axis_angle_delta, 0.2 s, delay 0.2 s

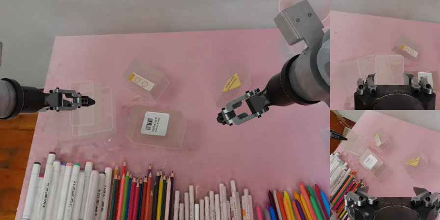R 443 -144 168, 12 52 -84, 58 -72 -37, 100. L 476 185 115, 35 -28 -89, -6 -96 27, 61. Camera 145 -205 871, 37 25 -89, 10 -97 -23

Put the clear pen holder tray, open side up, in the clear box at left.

right position: -1.3 -4.1 -0.2; rotation: -0.73 -0.52 0.45 13.1; gripper: 10.1
left position: 0.1 0.4 -2.1; rotation: 0.50 0.75 0.42 13.4; gripper: 5.0
